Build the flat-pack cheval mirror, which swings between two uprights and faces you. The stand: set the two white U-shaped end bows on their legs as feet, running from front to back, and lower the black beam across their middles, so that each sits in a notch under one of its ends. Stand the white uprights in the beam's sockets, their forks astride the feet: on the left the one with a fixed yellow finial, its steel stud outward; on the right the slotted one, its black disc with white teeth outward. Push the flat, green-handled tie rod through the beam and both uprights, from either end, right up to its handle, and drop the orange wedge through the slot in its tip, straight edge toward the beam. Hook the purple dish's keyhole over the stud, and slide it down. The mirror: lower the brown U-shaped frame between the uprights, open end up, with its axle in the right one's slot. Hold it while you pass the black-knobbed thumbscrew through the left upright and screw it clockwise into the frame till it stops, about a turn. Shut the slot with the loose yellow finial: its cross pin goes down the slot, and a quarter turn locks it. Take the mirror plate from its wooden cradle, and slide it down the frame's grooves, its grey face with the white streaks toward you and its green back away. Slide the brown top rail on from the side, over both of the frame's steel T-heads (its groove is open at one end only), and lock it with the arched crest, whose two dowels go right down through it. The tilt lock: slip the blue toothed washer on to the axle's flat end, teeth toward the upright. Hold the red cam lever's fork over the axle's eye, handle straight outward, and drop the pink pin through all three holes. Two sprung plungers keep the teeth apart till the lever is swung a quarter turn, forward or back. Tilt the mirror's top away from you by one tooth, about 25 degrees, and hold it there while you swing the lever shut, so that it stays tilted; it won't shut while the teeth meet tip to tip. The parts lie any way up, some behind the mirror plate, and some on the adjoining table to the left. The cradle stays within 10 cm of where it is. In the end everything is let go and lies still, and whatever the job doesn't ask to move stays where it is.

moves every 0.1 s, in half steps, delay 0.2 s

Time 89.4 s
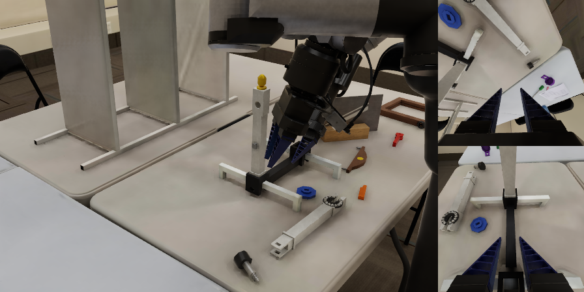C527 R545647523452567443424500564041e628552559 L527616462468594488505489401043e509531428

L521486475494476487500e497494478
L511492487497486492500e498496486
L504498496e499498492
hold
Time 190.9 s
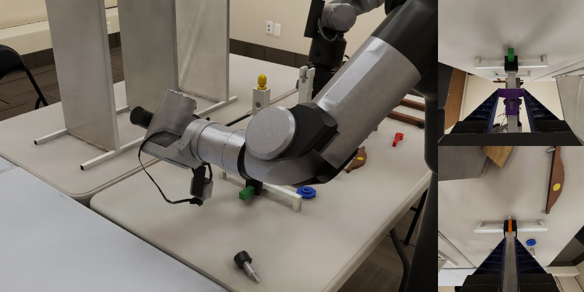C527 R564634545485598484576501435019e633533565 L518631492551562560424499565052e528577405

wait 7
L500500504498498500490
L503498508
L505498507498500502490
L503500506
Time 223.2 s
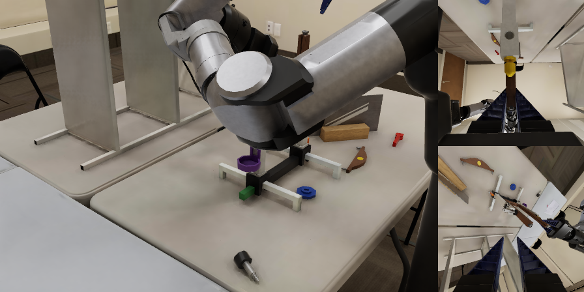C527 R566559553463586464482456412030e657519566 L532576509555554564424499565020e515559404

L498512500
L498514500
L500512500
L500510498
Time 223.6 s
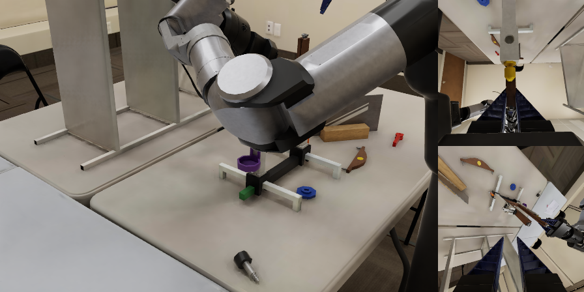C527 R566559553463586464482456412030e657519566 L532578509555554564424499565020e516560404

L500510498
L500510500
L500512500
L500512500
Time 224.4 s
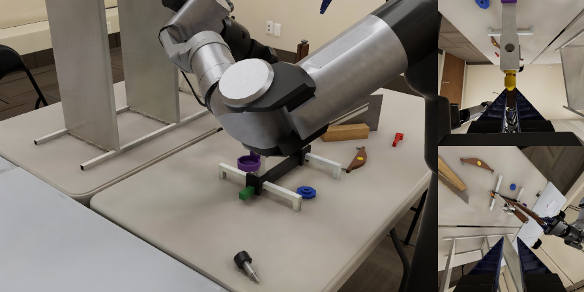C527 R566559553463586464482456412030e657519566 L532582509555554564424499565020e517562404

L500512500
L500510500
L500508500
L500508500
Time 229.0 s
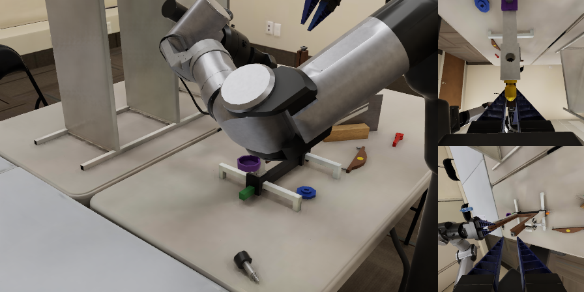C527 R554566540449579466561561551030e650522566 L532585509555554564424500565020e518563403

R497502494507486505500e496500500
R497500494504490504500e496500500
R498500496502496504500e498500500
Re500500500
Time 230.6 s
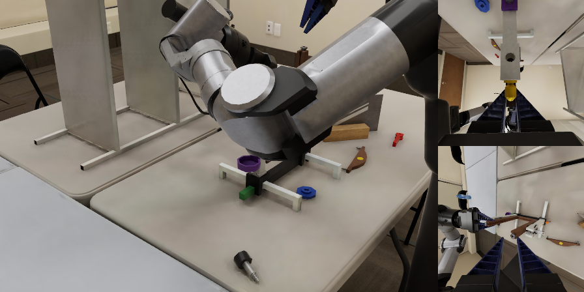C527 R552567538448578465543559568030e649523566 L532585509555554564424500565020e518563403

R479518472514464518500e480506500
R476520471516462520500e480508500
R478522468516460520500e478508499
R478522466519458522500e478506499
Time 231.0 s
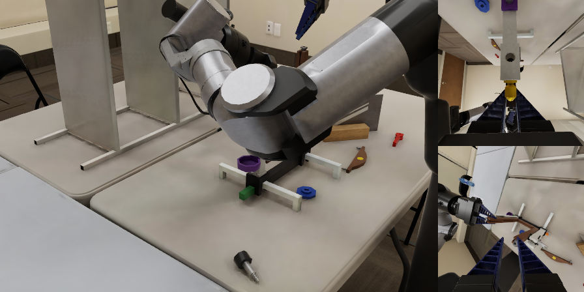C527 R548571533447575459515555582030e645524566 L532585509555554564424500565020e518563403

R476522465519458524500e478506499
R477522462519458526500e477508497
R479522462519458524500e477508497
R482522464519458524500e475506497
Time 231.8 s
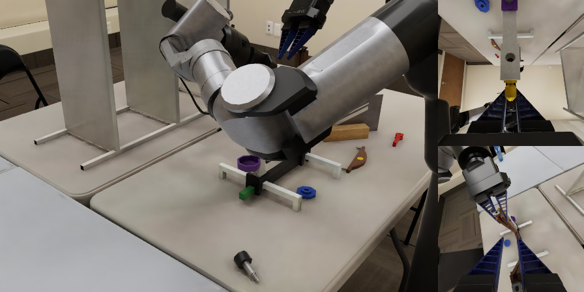C527 R539579519450569448445521581030e636527566 L532585509555554564424500565020e518563403

R491514475512474517500e483504496
R492512481510480513500e488502497
R496510484507486509500e490502497
R497506490505492505500e494502499
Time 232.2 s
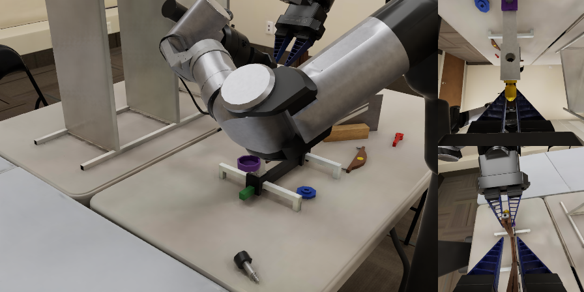C527 R536583514452568445427504569030e633528565 L532585509555554564424500565020e518563403

R499502494e496500498
R500500496
hold
hold
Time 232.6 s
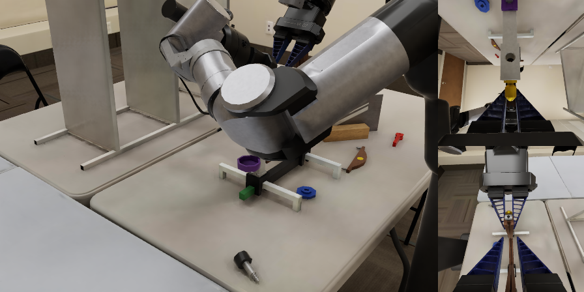C527 R536583513452568444424500565030e632528565 L532585509555554564424500565020e518563403

hold
R495508493500500500507
R493514489500500500507
R493514489
R493512491
R493512493
R493510495
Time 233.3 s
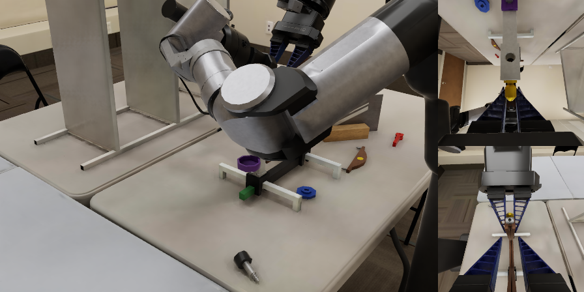C527 R534586510452568444424500565037e630529564 L532585509555554564424500565020e518563403

R496506498
R494506499
R494508499
R494508497
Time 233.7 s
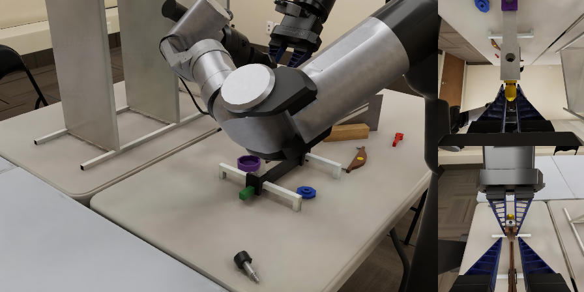C527 R533587509452568444424500565037e629530564 L532585509555554564424500565020e518563403

R494508499
R496506498
R496506498
R496506498
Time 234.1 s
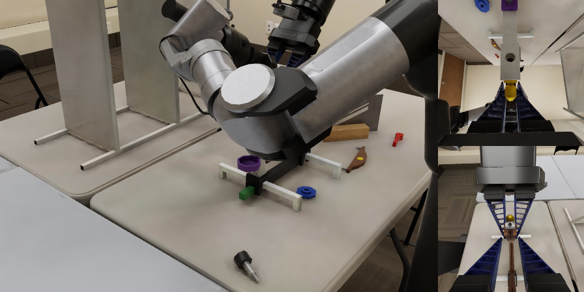C527 R532589508452568444424500565037e628530563 L532585509555554564424500565020e518563403

R496506498
R496506498
R496506498
R494506499
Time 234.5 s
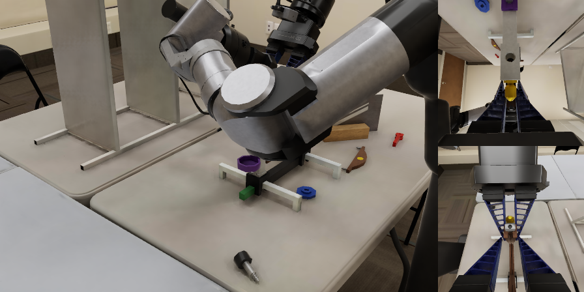C527 R532590507452568444424500565037e627531563 L532585509555554564424500565020e518563403

R494506499
R496506498
R496506498
R496504498
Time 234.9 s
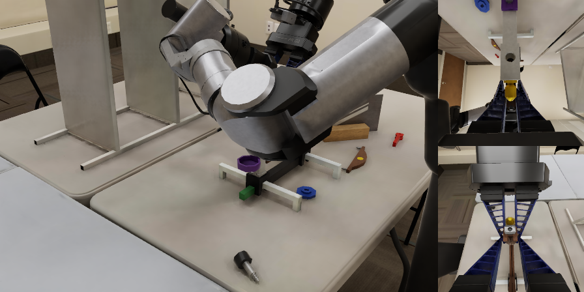C527 R531591506452568444424500565037e626531563 L532585509555554564424500565020e518563403

R496502502500500500463
R498502502500500500463
R500502502498500500473
R500500500498500500473
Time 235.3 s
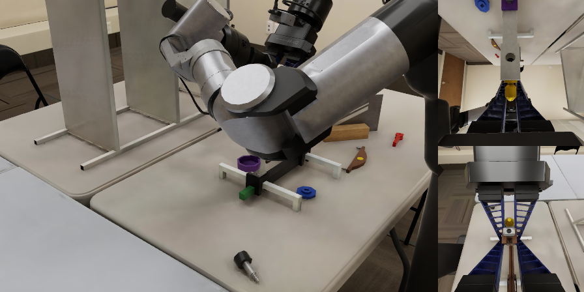C527 R530591506452568444424499565028e625532563 L532585509555554564424500565020e518563403

R500500500500502500473
hold
hold
hold
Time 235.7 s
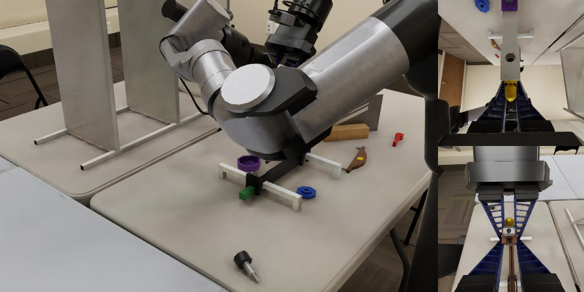C527 R530591506452568444424500565028e626532563 L532585508555554564424499565020e518563403

hold
R500500502500500500514
R500500502500500500510
R500500502500500500508
hold
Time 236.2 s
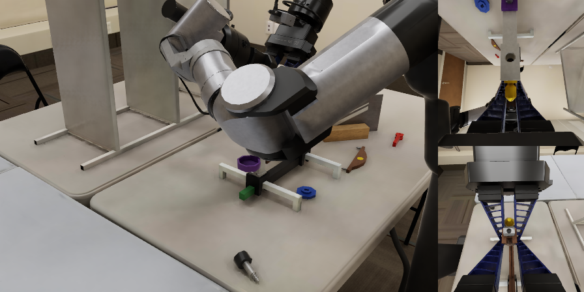C527 R530591506452568444424499565029e626532563 L532585508555554564424499565020e518563403

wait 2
R500504502
R500506502
R500508502
R500510502
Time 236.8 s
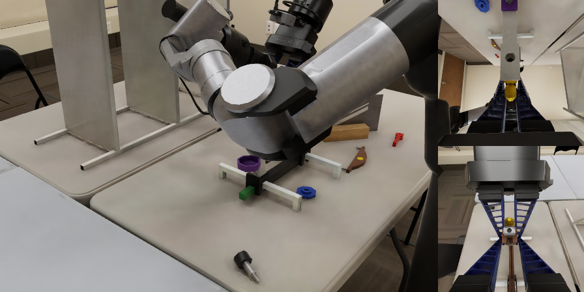C527 R530592506452567444424499565037e626532563 L532585509555554564424499565020e518563403

R500510502
R500510502
R500506500500500500463
R500504500500500500463
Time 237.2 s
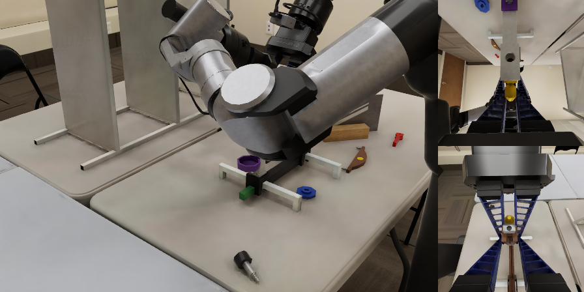C527 R531593506452567444424499565037e626533563 L532585509555554564424499565020e518563403

R498502500500500500478
R498502500500500500481
R500502500500500500481
R500502500500500500481
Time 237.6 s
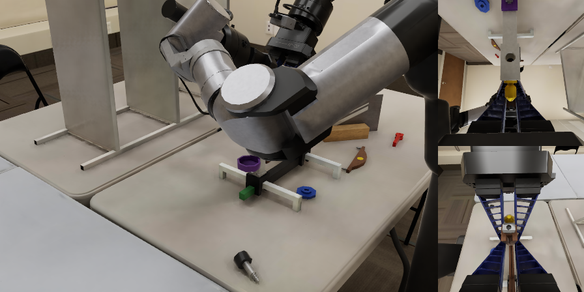C527 R531593506452567444424499565020e626533563 L532585509555554564424500565020e518563403

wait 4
L500498500500500500514
L500498500500500500512
L500500500500500502509
hold
L498502498
L496504498
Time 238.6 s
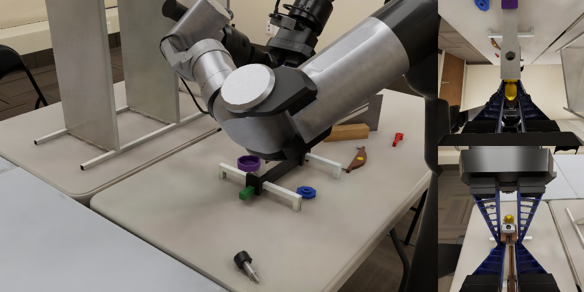C527 R531593506452567444424499565020e626533563 L533585509555553565424499565030e518563403

L486494486
L477482473
L470476469
L472478469
L482488482
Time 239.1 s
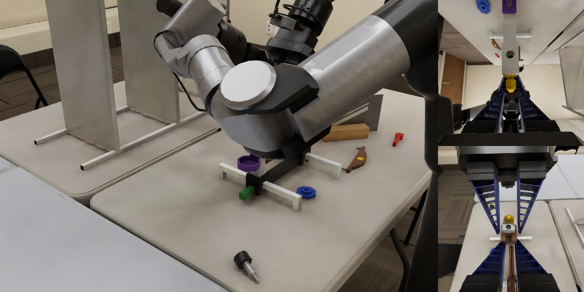C527 R530593506452567444424499565020e626533563 L530583506554554564424499565030e517562402

L493500495
hold
hold
hold
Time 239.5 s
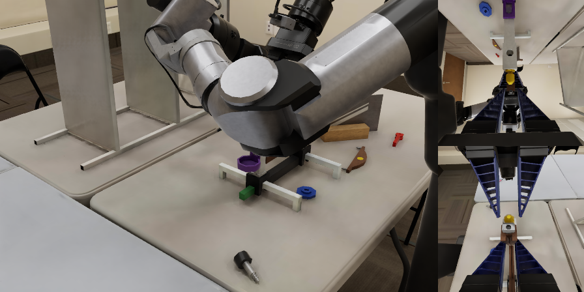C527 R531593506452567444424499565020e626533563 L527580502554554565424499565030e516559400

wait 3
L500504496500504504500e498496500
L497510490502512518500e494486501
L492514483504522534500e488474499
L487516475505530546500e484464498
L482518470504536552500e483456496
L478520464504540554500e483454496
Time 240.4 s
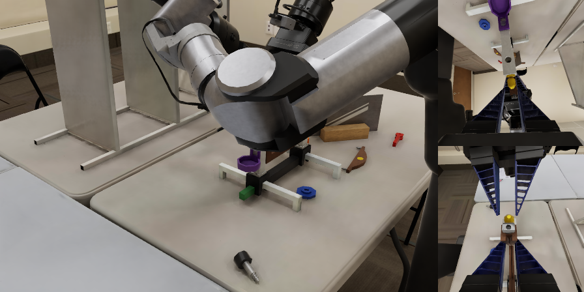C527 R531593506452567444424499565020e626533563 L526583499551562559434485573030e515556399

L473516463504540552500e487454493
L472512465501536544500e489458495
L477508473500530534500e492468497
L486504482498518520500e496480498
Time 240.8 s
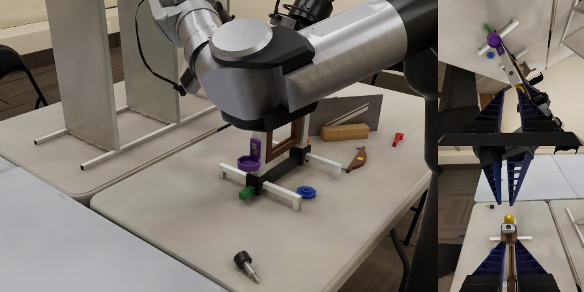C527 R531593506452567444424499565020e626533563 L521587492540578548468463587030e512547398

L495500493499506508500e498492498
hold
hold
hold
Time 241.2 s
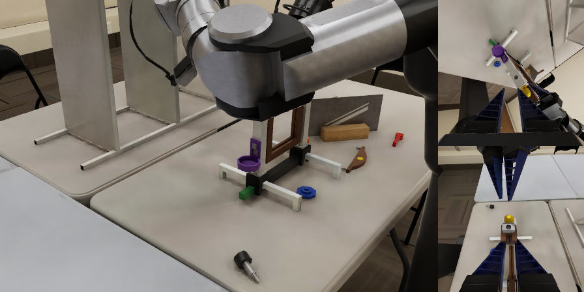C527 R531593506452567444424499565020e626533563 L518588488535583544482460590030e511543398

hold
L498506498500502502500e500500502
L499528492497510506500e498500502
L502560480492522515500e499498506
L500584468488532521500e497496506
L503602453487540524500e497496508
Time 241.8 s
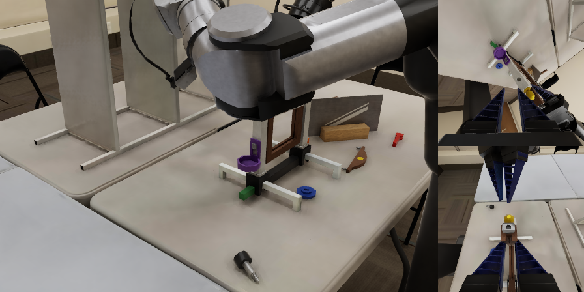C527 R531593506452567444424499565020e626533563 L518592487534585540490461591030e511543398

L501614437483548524500e497496508
L499618422481554524500e497496508
L495614408479558523500e497494506
L494608394478562519500e497494506
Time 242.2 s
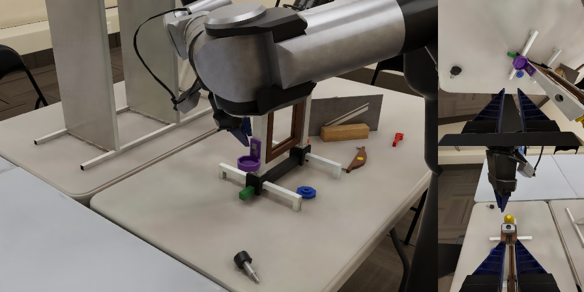C527 R531593506452567444424499565020e626533563 L518614476528594521527471592030e510543400

L489596389478562515500e498494504
L489582389477560511500e498494504
L488566397481554506500e498494502
L487548411482544504500e500494500
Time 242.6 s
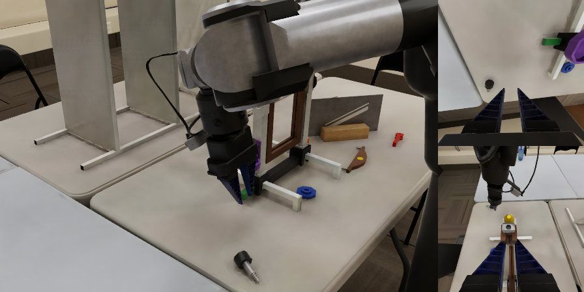C527 R531593506452567444424499565020e626533563 L516636454518598495568491572030e510542401

L490532431486532504500e500496500
L495518460492520501500e500498500
L498506484496508500500e500498500
hold
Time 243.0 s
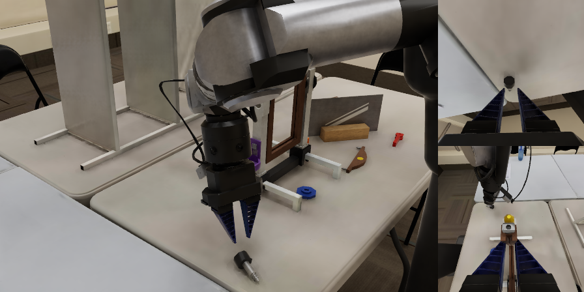C527 R531593506452567444424499565020e626533563 L513645438512597480587500550030e510541401

hold
hold
hold
L504518496500498498517
L505532493500496498517
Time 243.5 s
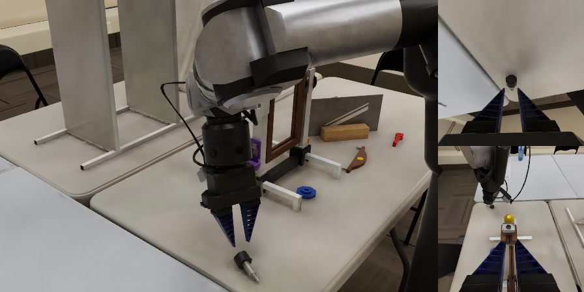C527 R531593506452567444424499565020e626533563 L513646436511597479588500548030e510541401

L505534489500496500509
L503526492
L503522492
L503518494
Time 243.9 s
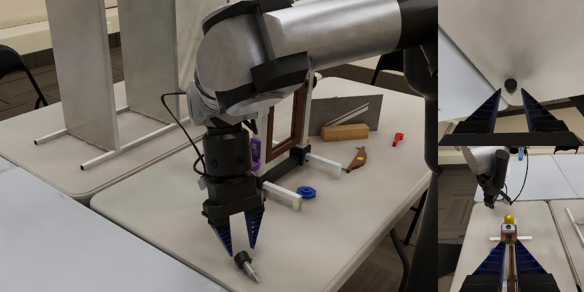C527 R531593506452567444424499565020e626533563 L514651436512597480587500549047e510543401

L502512496
L502510496
L502512496
L503512494
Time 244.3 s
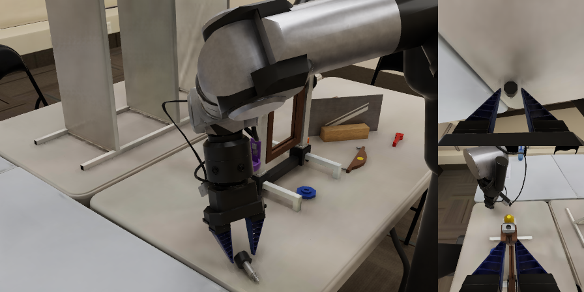C527 R531593506452567444424499565020e626533563 L514654435512597480587500549047e511545402

L502512496
L502512496
L502510496
L502506496498500498460
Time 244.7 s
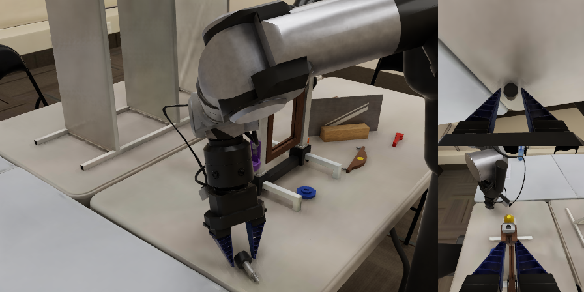C527 R531593506452567444424499565020e626533563 L514656435512597480587500549047e511546402

L500502498498500498460
L500500498500498500468
L500500498500500500472
L500500498500500500472
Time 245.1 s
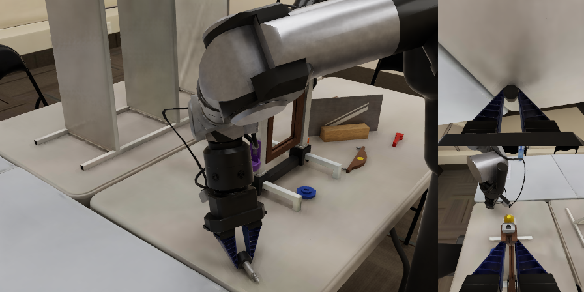C527 R531593506452567444424499565020e626533563 L514657434512597479587500549030e511547402

L500500498500500500472
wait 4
L500476500
L502450500
L498438504
L500440504
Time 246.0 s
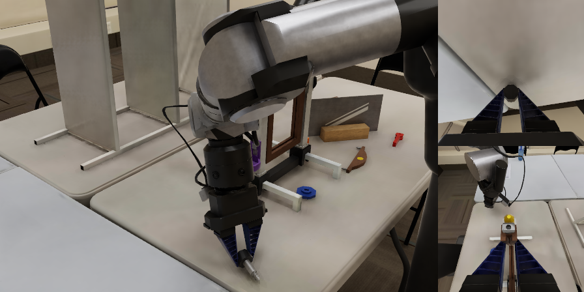C527 R531594506452567444424499565020e626533563 L514653433512597479587500550030e511545401

L500464504
L501488506
hold
hold
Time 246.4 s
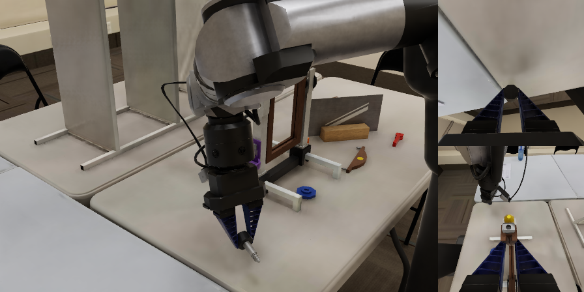C527 R531594506452567444424499565020e626533563 L514644434512597479587500549030e510539398

hold
L500498504500496500490e500500502
L501496510502490500490e498496502
L500492516502482502490e498494502
L499486522502474502490e498490502
L500482530504468502490e498486502
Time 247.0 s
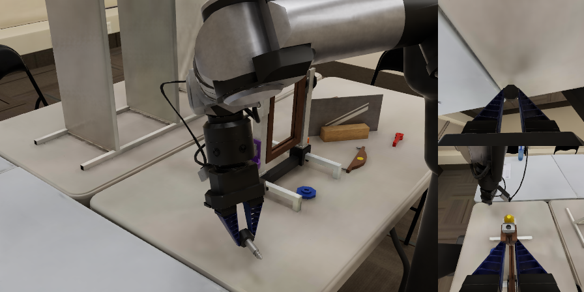C527 R531594506452567444424499565020e626533563 L515644435513597480584500554030e510538399

L496478539504460504490e498484502
L499474540504454502490e498482502
L498470549506450501490e498478502
L496466553506444499490e498476502
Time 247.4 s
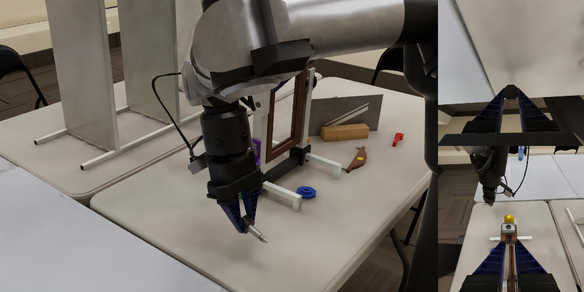C527 R531594506452567444424499565020e626533563 L516640441516598485570499572030e509536399

L498462555506442497490e498476502
L495458557506440497490e498476502
L495454561505438495490e498476502
L493450563505438491490e498476504
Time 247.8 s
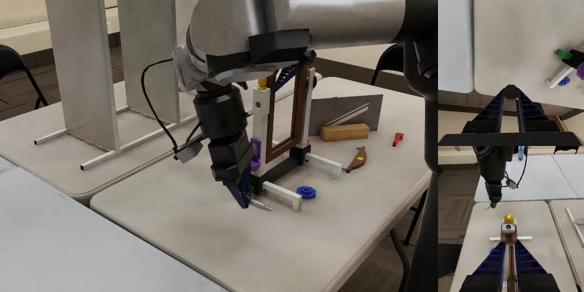C527 R531594506452567444424499565020e626533563 L516633452521598497535495594030e509532400

L493448563505438489490e500476504
L491448561503440490490e500476502
L493448559505444487490e500478502
L493446557505446487490e502478500
